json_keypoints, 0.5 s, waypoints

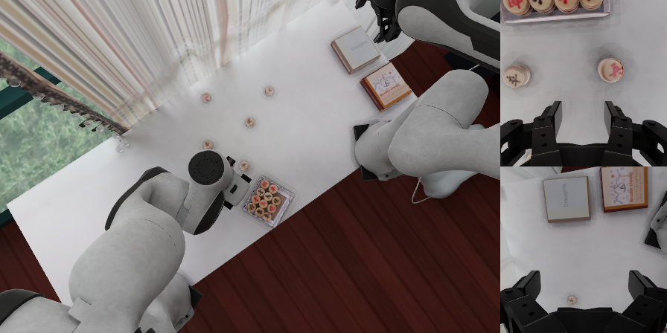R 272 -419 312, 0 1 -100, -99 15 0, 85. L 186 71 64, 1 0 -100, -36 93 -1, 42. Camera 69 54 1061, 10 -8 -99, -56 -83 1
{"right": {"points": [272.3, -420.2, 432.3, 324.3, -427.2, 312.3, 220.5, -411.5, 312.4]}, "left": {"points": [185.7, 71.3, 184.3, 175.3, 99.8, 64.1, 197.5, 41.8, 64.5]}}

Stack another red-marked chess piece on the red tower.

{"right": {"points": [272.5, -420.3, 432.5, 324.5, -427.2, 312.5, 220.7, -411.6, 312.5]}, "left": {"points": [269.5, 39.2, 158.2, 258.4, 68.7, 38.3, 280.5, 10.3, 38.2]}}
